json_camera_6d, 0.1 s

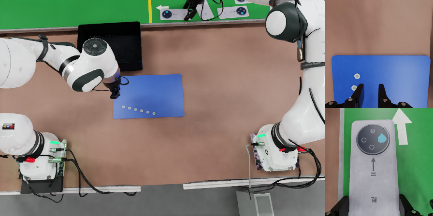R 126 -516 1190, -35 29 89, -1 -95 31, 74. L -206 -76 998, -1 31 95, -4 -95 31, 24. Camera 1029, 0 -31 -95
{"right": {"position": [0.126, -0.516, 1.190], "rotation": [-0.935, -0.098, -0.341, -0.014, -0.951, 0.310], "gripper": 0.074}, "left": {"position": [-0.206, -0.076, 0.998], "rotation": [-0.999, 0.033, -0.017, -0.037, -0.949, 0.313], "gripper": 0.024}}

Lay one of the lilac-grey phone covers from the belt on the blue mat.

{"right": {"position": [0.127, -0.516, 1.187], "rotation": [-0.938, -0.091, -0.335, -0.018, -0.951, 0.308], "gripper": 0.060}, "left": {"position": [-0.206, -0.076, 0.998], "rotation": [-0.999, 0.033, -0.017, -0.037, -0.949, 0.313], "gripper": 0.024}}
